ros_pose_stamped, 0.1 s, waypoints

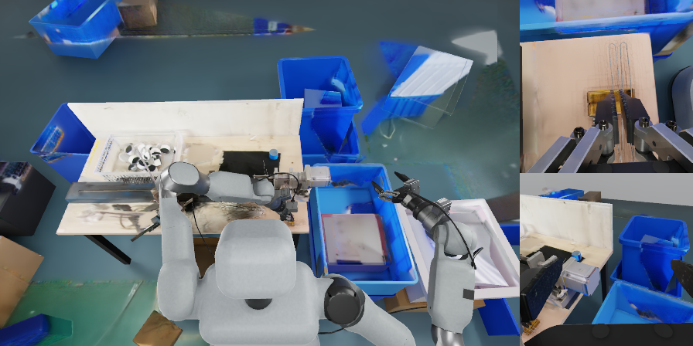R 417 -446 388, 88 39 -26, 40 -92 -2, 100. L 418 -143 30, 0 -44 -90, -100 0 0, 5. Camera -157 -23 1263, 56 2 -83, 0 -100 -3
right_pose: {position: {x: 0.4168, y: -0.4459, z: 0.3880}, orientation: {x: -0.779, y: -0.156, z: -0.593, w: 0.129}}
right_gripper: {position: 0.1004}
left_pose: {position: {x: 0.4179, y: -0.1429, z: 0.0301}, orientation: {x: 0.689, y: -0.689, z: 0.158, w: 0.160}}
left_gripper: {position: 0.0052}

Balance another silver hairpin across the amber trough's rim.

left_pose: {position: {x: 0.4176, y: -0.1430, z: 0.0291}, orientation: {x: 0.688, y: -0.690, z: 0.158, w: 0.159}}
left_gripper: {position: 0.0180}
